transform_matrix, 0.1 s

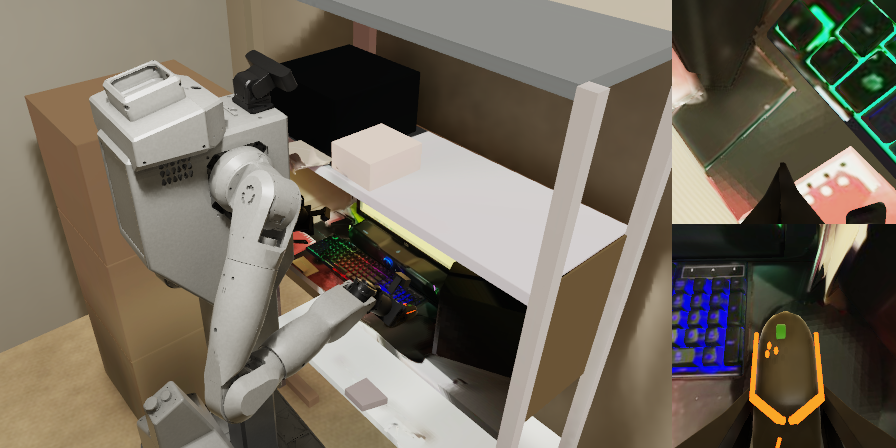R 374 -256 70, 70 1 -71, 1 -100 0, 40. L 435 284 19, 44 2 -90, -60 -73 -31, 0. Camera -569 -1244 1307, 49 67 -56, 81 -59 0
right matrix: 0.714 0.012 0.700 0.374 0.009 -1.000 0.009 -0.256 0.700 0.000 -0.714 0.070; gripper: 0.040
left matrix: 0.667 -0.604 0.436 0.435 -0.678 -0.734 0.020 0.284 0.308 -0.310 -0.900 0.019; gripper: 0.000

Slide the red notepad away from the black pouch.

right matrix: 0.713 0.012 0.701 0.375 0.010 -1.000 0.008 -0.254 0.701 0.001 -0.713 0.070; gripper: 0.033
left matrix: 0.676 -0.607 0.418 0.415 -0.672 -0.741 0.009 0.282 0.304 -0.287 -0.909 0.014
